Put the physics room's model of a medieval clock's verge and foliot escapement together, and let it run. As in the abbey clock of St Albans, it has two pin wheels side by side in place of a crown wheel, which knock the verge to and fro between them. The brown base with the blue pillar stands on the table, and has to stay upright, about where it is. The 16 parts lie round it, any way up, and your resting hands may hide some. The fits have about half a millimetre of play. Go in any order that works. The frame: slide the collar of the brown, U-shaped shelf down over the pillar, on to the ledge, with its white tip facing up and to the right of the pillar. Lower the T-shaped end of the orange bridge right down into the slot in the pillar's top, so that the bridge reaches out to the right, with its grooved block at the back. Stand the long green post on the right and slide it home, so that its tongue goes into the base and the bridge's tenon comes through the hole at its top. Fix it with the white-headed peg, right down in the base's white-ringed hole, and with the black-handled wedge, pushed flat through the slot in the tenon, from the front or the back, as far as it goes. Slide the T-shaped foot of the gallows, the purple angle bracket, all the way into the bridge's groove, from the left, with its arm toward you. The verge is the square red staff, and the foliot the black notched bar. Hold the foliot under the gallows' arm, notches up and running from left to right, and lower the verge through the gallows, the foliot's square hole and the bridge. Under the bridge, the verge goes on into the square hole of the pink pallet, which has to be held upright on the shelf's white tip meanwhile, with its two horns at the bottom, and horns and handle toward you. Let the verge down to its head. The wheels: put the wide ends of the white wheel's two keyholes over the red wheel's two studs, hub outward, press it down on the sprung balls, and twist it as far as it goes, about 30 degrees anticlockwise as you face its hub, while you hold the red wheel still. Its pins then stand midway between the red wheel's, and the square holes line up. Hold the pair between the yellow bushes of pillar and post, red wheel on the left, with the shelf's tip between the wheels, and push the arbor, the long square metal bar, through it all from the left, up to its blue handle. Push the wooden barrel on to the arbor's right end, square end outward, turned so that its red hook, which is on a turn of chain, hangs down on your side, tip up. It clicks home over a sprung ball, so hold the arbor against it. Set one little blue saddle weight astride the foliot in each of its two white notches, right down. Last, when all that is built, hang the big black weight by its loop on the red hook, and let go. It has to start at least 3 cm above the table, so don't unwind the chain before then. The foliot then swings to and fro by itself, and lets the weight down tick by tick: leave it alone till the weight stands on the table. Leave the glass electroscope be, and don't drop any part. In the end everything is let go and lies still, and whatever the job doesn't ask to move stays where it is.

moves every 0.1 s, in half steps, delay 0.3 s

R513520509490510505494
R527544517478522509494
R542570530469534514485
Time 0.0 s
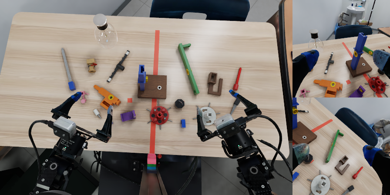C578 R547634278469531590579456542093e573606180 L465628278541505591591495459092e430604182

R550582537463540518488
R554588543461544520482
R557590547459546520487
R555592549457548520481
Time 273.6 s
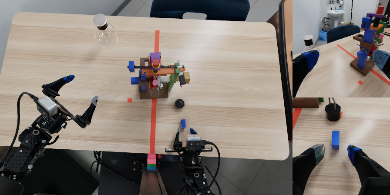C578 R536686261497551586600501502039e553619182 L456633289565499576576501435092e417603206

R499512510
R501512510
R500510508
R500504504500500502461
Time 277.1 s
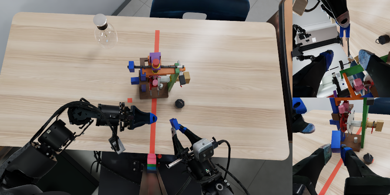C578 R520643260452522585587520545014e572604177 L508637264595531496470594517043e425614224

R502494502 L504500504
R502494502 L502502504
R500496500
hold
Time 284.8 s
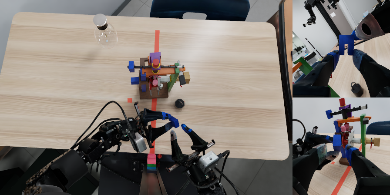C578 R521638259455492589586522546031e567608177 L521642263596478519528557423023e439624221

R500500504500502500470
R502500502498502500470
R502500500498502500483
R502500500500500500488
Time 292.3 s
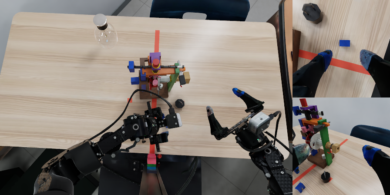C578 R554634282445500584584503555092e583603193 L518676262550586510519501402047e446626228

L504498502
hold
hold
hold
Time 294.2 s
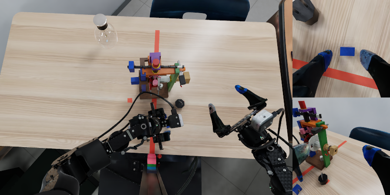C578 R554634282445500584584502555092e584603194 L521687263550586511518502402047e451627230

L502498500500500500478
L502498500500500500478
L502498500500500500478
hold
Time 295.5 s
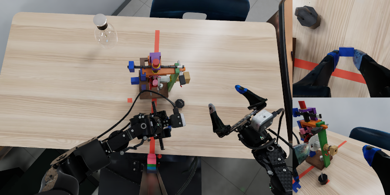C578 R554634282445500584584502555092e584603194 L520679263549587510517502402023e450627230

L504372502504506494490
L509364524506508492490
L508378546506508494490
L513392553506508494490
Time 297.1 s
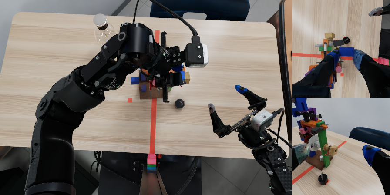C578 R554634282445500584584502555092e584603194 L523618294555583500499501400023e455599264

L494520508
L488510509
L494500506
L496500504
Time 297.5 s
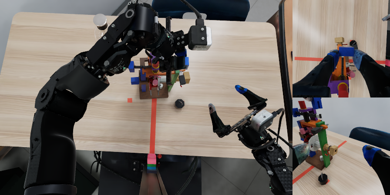C578 R554634282445500584584502555092e584603194 L526621299556583499497501400023e457594267

L496500504
L496500504
hold
hold
hold
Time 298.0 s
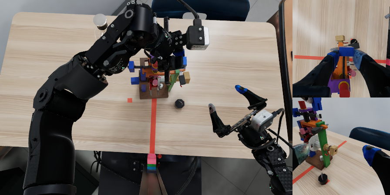C578 R554634282445500584584502555092e584603194 L525621300556583500498501400023e456594267

hold
L498504500496500500490
L496508500494500500490
L498510500
L500512498496500498490e490488503
L500514496e488486503
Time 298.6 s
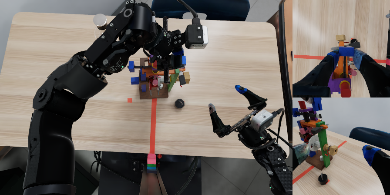C578 R554634282445500584584502555092e584603194 L524621301557582499499499400023e456593267

L492514502
L496510502
L500512500
L500516498
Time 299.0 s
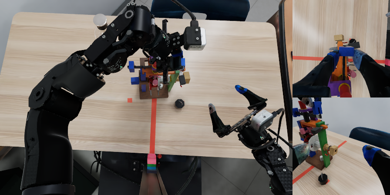C578 R554634282445500584584502555092e584603194 L524623300557582497498498400023e455592267

L500518498
L500518496
L500518496
L500518496
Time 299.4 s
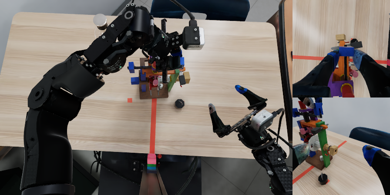C578 R554634282445500584584502555092e584603194 L524624301557582498499499400023e455593267

L500518496
L500518496
L500514496
L500510496
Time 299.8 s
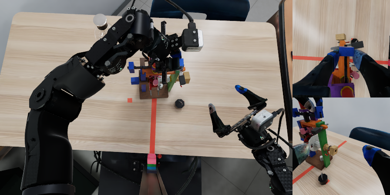C578 R554634282445500584584502555092e584603194 L524627301558582498499499400023e455594267

L500506496
L502506496
L502504496
hold
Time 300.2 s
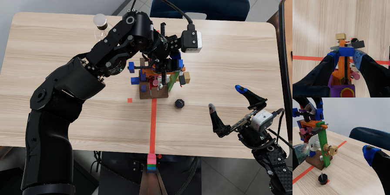C578 R554634282445500584584502555092e584603194 L524628301558582498499499400023e455594266

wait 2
R492520498494504498500 L500500500500500500514
R484538499490508495500 L500498502
R468562496482512493492 L500498502500500500505
R458578492478514493492 L498498502500500500494
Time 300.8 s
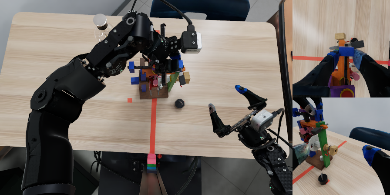C578 R555634282446501584584502554092e583604193 L524628301557582498499498400023e455595266

R450592493474518493487 L498498502500500500504
R446600495470520492491 L500498502500500500505
R442604493470520492488 L496486502
R444604495470520492492 L492472504502498500500
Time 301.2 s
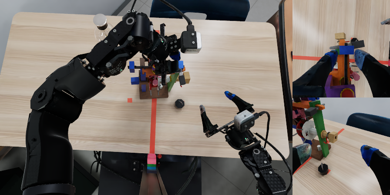C578 R550647282455516588589502545084e579608192 L524629301557582498499498400031e455594266

R450596495472518491490 L484450507
R454582496476516493494 L478432505504498498500
R462564498482514495494 L450430503509486486513
R468550500486510497500 L426438496515476473513
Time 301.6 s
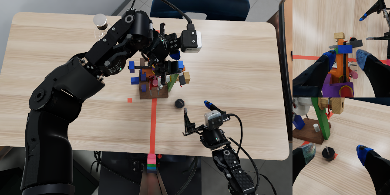C578 R541668280470538588595502532070e569617192 L523626300557582497499497400035e453594266

R480526501492504498500 L389468488520464461517
R490510501 L367498479522456457511
R496502500 L369524477516458465511
R496504498 L385536476511464471506
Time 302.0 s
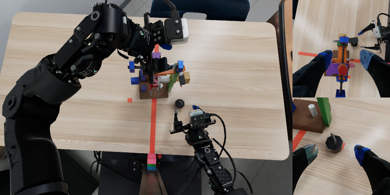C578 R535680280479549585597501523063e562622194 L515612300569572509509504401049e441592261

R496502498 L411536479507472478505
R496502498 L425536482503478486500
R496502500 L429532482505478484505
R496500500 L427532482507476482500
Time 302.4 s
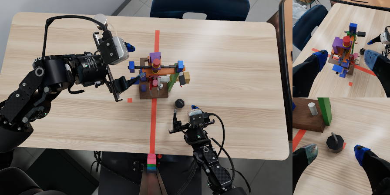C578 R535680280480550584597501523063e561623195 L494612297580547537536512407063e418596238

L403552475509468474510
L384564470512462465509
L382592464507464472515
L398600465503470474511
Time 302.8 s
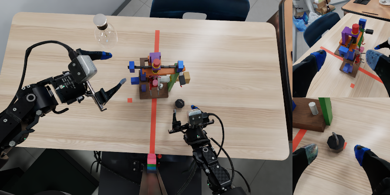C578 R534681280479550584597501523063e561623195 L481614295580526554552512416070e411589224

L427580476503478478511
L451566483503482482506
L478536491501490490500
L496518496
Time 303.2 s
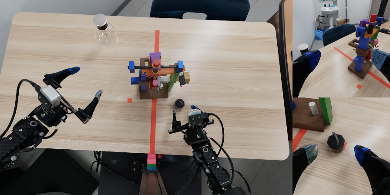C578 R534681280479550584597501523063e561623195 L460627290569503572572505431087e410585219

hold
hold
hold
R497516510
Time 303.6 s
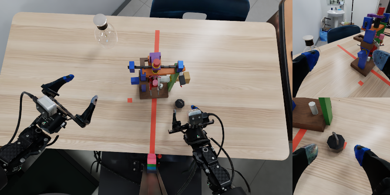C578 R534681280479550584597501523063e561623195 L456633289565498576576501435091e411591218

R495526518500496500500
R495522518
R497516518
R495516516
R495516514500498502500
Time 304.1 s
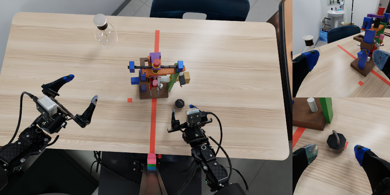C578 R534684281479551583597501524063e559624197 L456633289565498576576501435091e411591218

R497512512
R499512512
R497512510
R497512510
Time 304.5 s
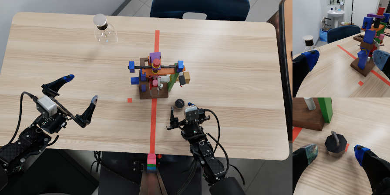C578 R533687284478551583597502525063e557626201 L456633289565498576576501435091e411591218

R497508510
R498502508500500500460
R498498504500500500460
R500498502500500500460
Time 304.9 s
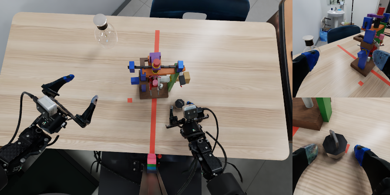C578 R533690285478551583597502525063e556626204 L456633289565498576576501435091e411591218

R502500502500500500462
R500500500500500500462
R500500502500500500462
hold
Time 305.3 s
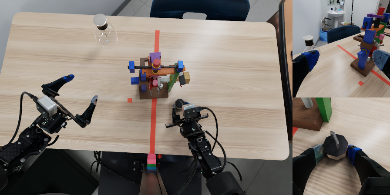C578 R532690286477551583597502525039e556627204 L456633289565498576576501435091e411591218

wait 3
R506476494
R509452487
R505426486504490502490
R505414490504482500490
R496416500506466500490
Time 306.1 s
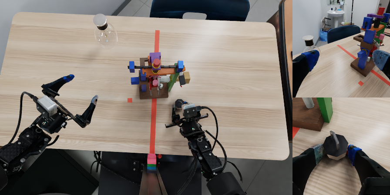C578 R532688285477552582597502526039e558626203 L456633289565498576576501435091e411591218

R487422513508456502490
R493446526506466500490
R500460538506480500490
R498476542504492502490
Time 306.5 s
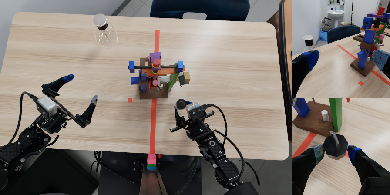C578 R531675283462552577590503543039e566621199 L456633289565498576576501435091e411591218

R500488542
R501492528
R497492512
R496494504
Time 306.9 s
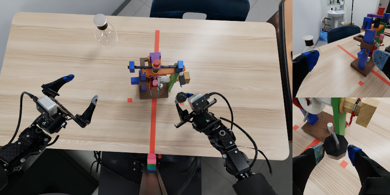C578 R530669288453551572584501554039e571619204 L456633289565498576576501435091e411591218

R496494502
R496494504
R496494504
R498494502
hold
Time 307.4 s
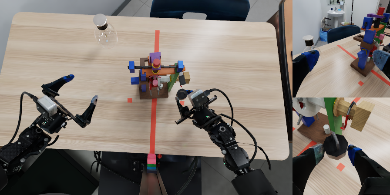C578 R530669291453551572584501554039e570620206 L456633289565498576576501435091e411591218

hold
R500504506
R501510510
R501512516502500500490
R499514516
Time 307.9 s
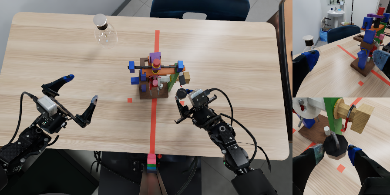C578 R530668291453550572584502554039e570620206 L456633289565498576576501435091e411591218

R497510518
R497508518
R499504520
R501506520
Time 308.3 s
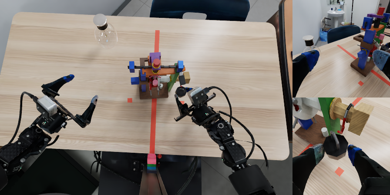C578 R530671294452549573584502554039e569621209 L456633289565498576576501435091e411591218

R501510514
R501514510
R500512504
R500512504
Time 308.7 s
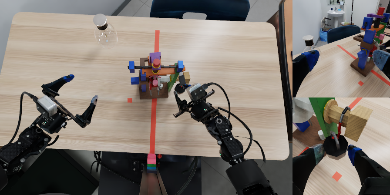C578 R530671297452549573584502554039e567622211 L456633289565498576576501435091e411591218

R500512506
R500516506
R500514506
R500510504
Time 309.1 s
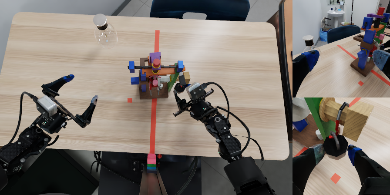C578 R529673298452549573584502554040e566623213 L456633289565498576576501435091e411591218

R500506502
hold
hold
hold
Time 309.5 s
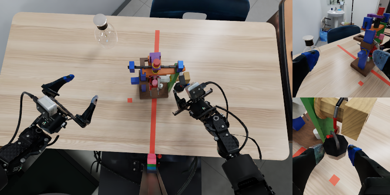C578 R529675299453549573584502554040e565623214 L456633289565498576576501435091e411591218

R500506504
R500508508
R499508510
R498510508
R498508504
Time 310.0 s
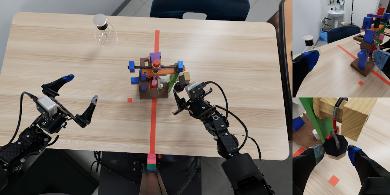C578 R529676299452549573584502554040e565623215 L456633289565498576576501435091e411591218

R500506500
hold
hold
hold
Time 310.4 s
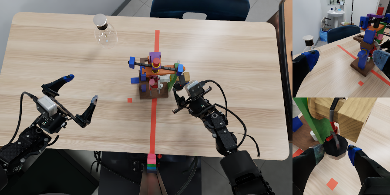C578 R529677301452549573584502554040e564624217 L456633289565498576576501435091e411591218

hold
hold
R502500500500500498514
R502498502500500500500
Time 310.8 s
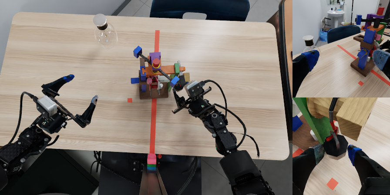C578 R529677301452549573584502554040e564624217 L456633289565498576576501435091e411591218

R502498502500500500505
R502500500500500500495
R504502498500500500504
R504500500500500500505
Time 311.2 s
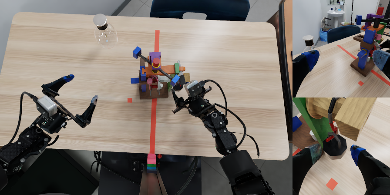C578 R529677301452549573584501554050e564624217 L456633289565498576576501435091e411591218

hold
R504502498
hold
hold
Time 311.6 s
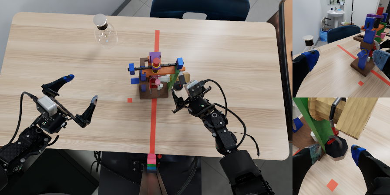C578 R529676301452548573584502554051e564624217 L456633289565498576576501435091e411591218

R506498494
R511494489
R519484473
R526478459
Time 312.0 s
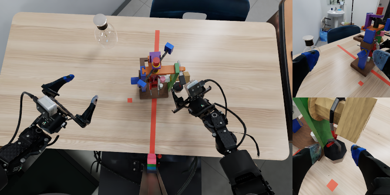C578 R529676301452548573584501554051e564624216 L456633289565498576576501435091e411591218

R534468452502502502506
R538462452506502504506
R546438460519500511514
R552416467529498519512
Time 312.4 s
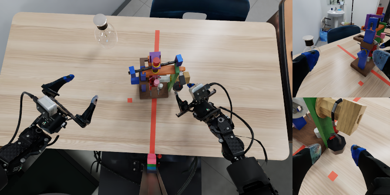C578 R532672296451547573584502555052e569621211 L456633289565498576576501435091e411591218

R560402469533500520519
R562398465533500520513
R554406465529500519515
R550416467523500515510
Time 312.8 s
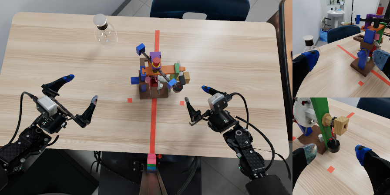C578 R541657290447529580584501555069e576615202 L456633289565498576576501435091e411591218

R537436474517500511510
R527452481513500509506
R513476487506498506500
R506492494
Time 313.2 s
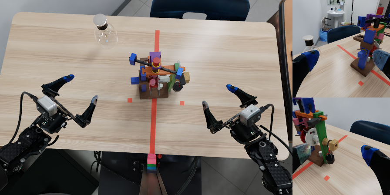C578 R552638284446506584584501554088e582606196 L456633289565498576576501435091e411591218

hold
hold
hold
hold
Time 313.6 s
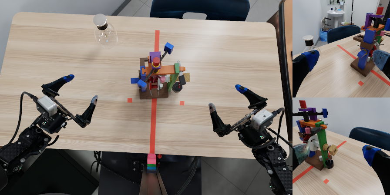C578 R555634282445500584584502555092e584603194 L456633289565498576576501435091e411591218

hold
hold
hold
hold
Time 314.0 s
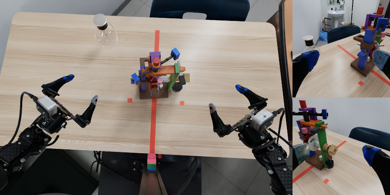C578 R555634282445500584584502555092e584603194 L456633289565498576576501435091e411591218

hold
hold
hold
hold
